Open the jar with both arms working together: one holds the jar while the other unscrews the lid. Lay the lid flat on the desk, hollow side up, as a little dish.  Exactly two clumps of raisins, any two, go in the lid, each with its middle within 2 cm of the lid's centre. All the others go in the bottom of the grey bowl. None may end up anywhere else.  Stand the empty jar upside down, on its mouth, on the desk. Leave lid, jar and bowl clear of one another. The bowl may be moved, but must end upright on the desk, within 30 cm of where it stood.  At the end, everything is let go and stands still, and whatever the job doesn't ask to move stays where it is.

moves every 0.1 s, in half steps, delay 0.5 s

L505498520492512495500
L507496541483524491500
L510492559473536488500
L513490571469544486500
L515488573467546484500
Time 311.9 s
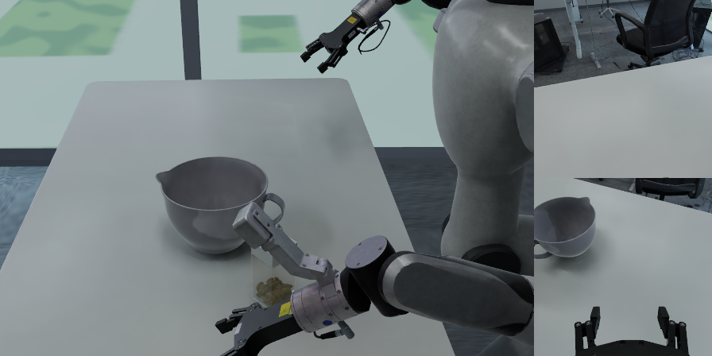C530 R523637618427559465456500590070e646611618 L481667426420558516519499598069e606656429

L513488571467546484500
L511486569469546486500
L512486565469546488500
L512486561469546490500
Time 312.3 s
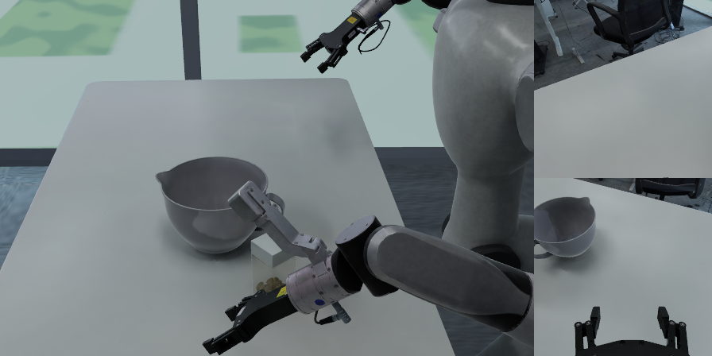C530 R523637618427559465456500590070e646611618 L484666436428566523538509592069e603650419

L512486559469546490500
L512486559471548490500
L510484557472550492500
L510484555474550492500e422430503
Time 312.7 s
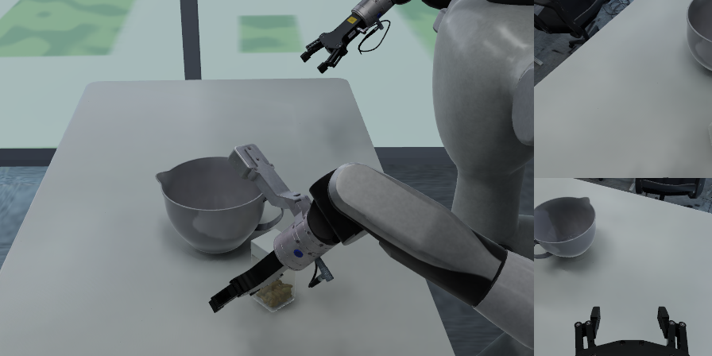C530 R523637618427559465456500590070e646611618 L488664453448581529571522567069e589635404

L512484555476550492500e423432511
L511484549476552494500
L511486551478552495500
L513488549478552495500
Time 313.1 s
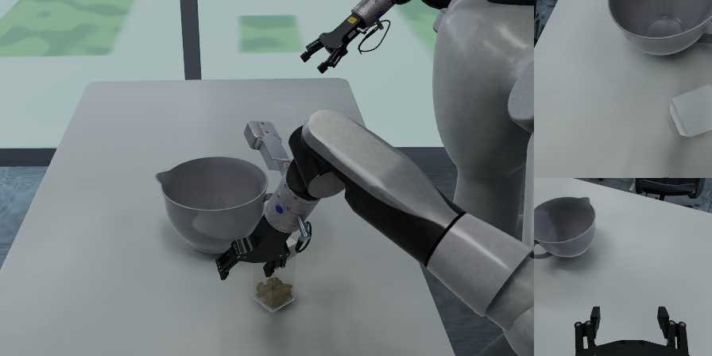C530 R523637618427559465456500590070e646611618 L491663464464589527589525537069e574623400

L513488545478552495500
L515488543478552495500
L513488543478552495500
L515490543480552495500
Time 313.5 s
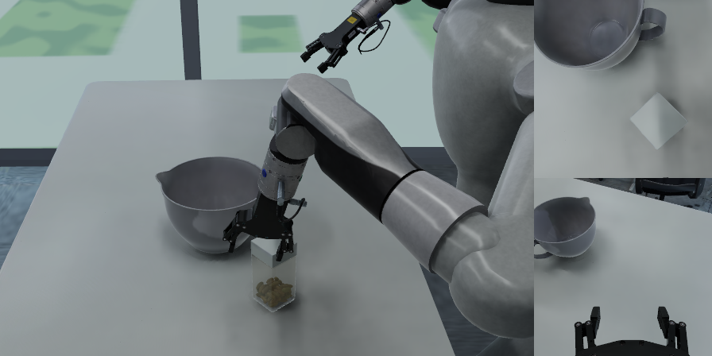C530 R523637618427559465456500590070e646611618 L496661477481596521598521492069e557607403

L515490543480552495500
L512492537482544495500e463426566
L508492531484538497500
L501494514490520501500
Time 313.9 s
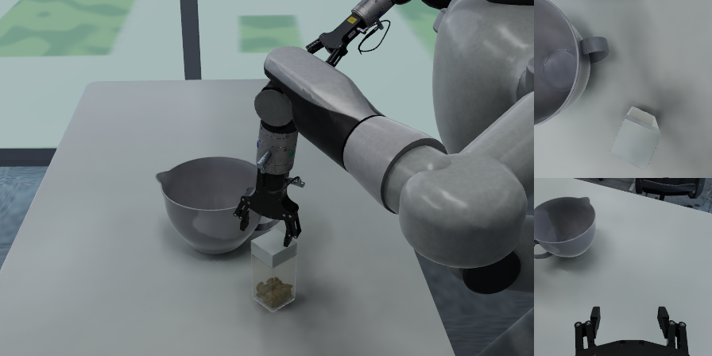C530 R523637618427559465456500590070e646611618 L499660485492599514590513458069e546593410

L502498504496506500500
hold
hold
hold
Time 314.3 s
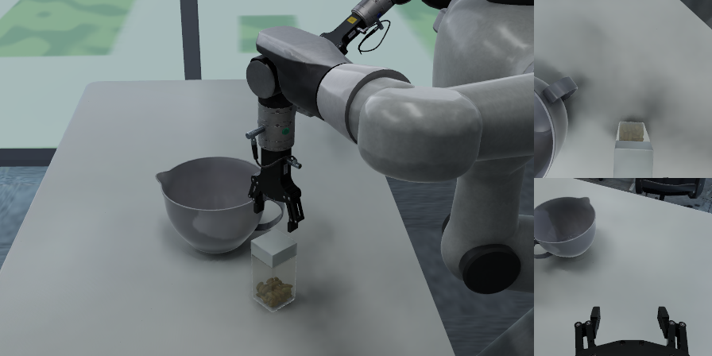C530 R523637618427559465456500590070e646611618 L503659494500600503570502429069e538579422

hold
L498518494500498500500
L495536488
L495550486
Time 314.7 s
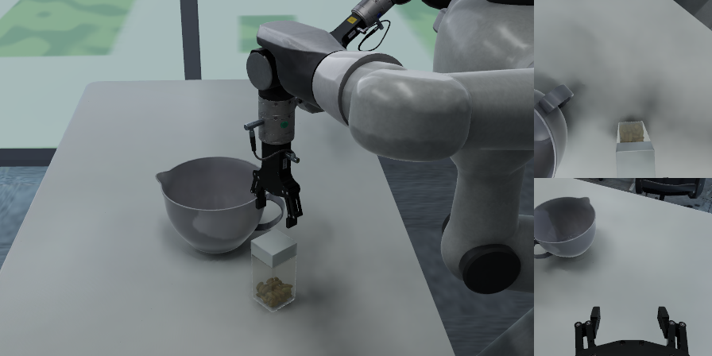C530 R523637618427559465456500590070e646611618 L503658495500600500566500425069e536577426

L497554486e498494506
L499550492e497484512
L497538492
L500530498
L502528500
L502516500e497486512
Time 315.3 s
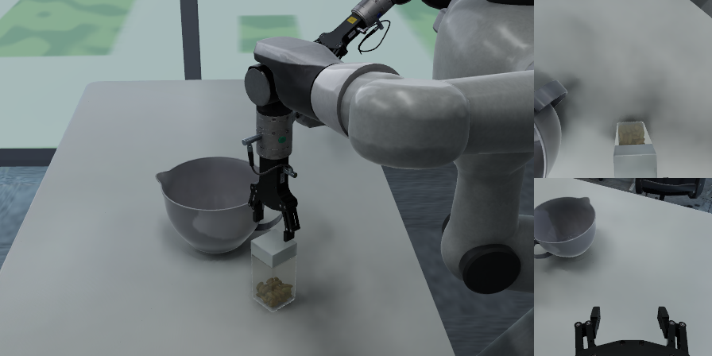C530 R523637618427559465456500590070e646611618 L502665493500600500566500425069e536579425

L500506500e499480510
L496498498
hold
hold
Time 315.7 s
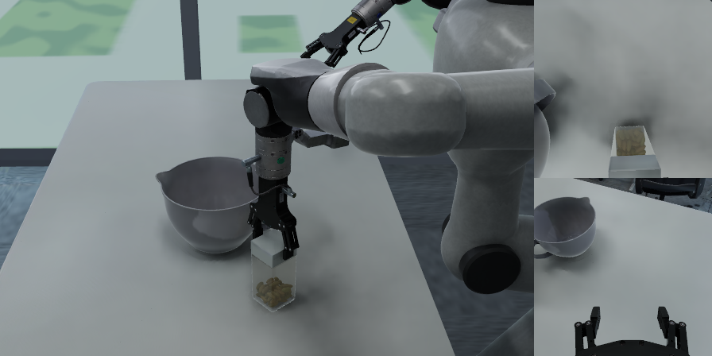C530 R523637618427559465456500590070e646611618 L502673492500600500566500425069e535578427

hold
L500500500500498500460
L500500500500498500460
L500500500500500500460
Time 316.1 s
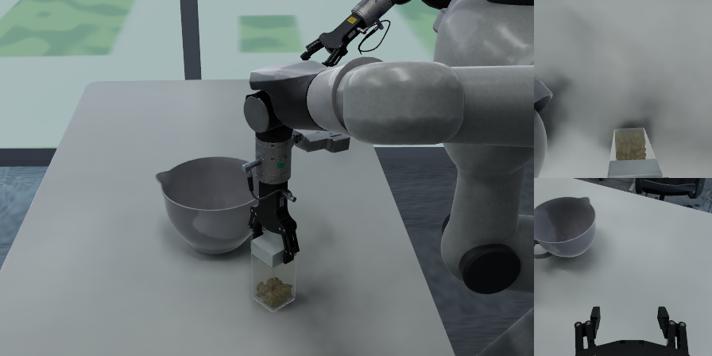C530 R523637618427559465456500590070e646611618 L502674492500600500566500425069e535576428

L500500500500500500460
L500500500500500500460
L500500500500500500460
hold
hold
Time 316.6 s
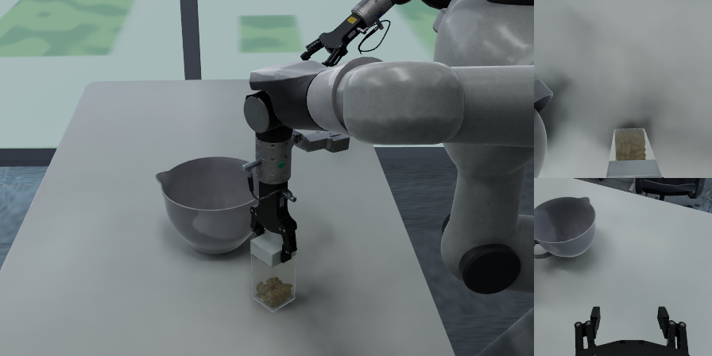C530 R523637618427559465456500590070e646612618 L502674492500600500567500426057e535576428

R493496480488494503500 L500482500
R485492459478488504500 L500464500
R478490440468482506500 L495432510516502503490
R473486428461478507500 L495412520530504504490e539460451
R471486426459478509500 L490400523544506505490e553470433
R471486426459478509500 L488398525550508507490
R473486424459478509500 L490406525552506506490
